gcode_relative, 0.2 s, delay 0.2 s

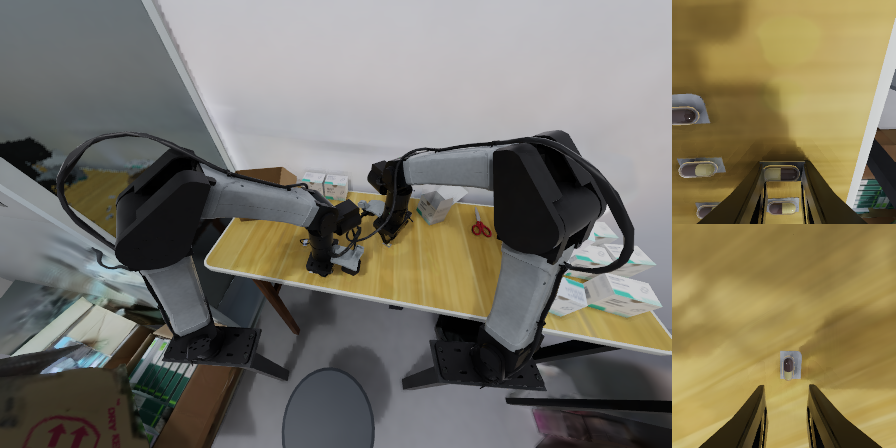R 309 -127 42, -1 -1 -100, 79 -62 0, 28. L 204 60 14, -1 2 -100, -99 13 2, 25. Camera -83 -11 553, 65 7 -76, 7 -100 -4

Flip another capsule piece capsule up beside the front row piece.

T1 G91 G1 X0.0 Y0.0 Z0.0 A0.0 B0.0 C-0.2 S27.8
T2 G91 G1 X-0.3 Y-0.1 Z-0.1 A0.0 B0.0 C0.0 S19.5
